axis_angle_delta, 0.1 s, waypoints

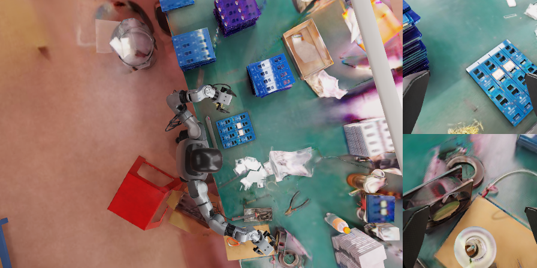R 374 -428 190, 59 -54 -60, -67 -74 1, 81. L 152 283 238, 75 -28 -59, -35 -94 1, 82. Camera 84 116 2019, -4 1 -100, 100 5 -4

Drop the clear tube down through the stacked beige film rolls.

right position: -0.1 -0.2 0.2; rotation: -0.54 -0.51 -0.68 0.9; gripper: 8.2
left position: 0.0 0.0 0.0
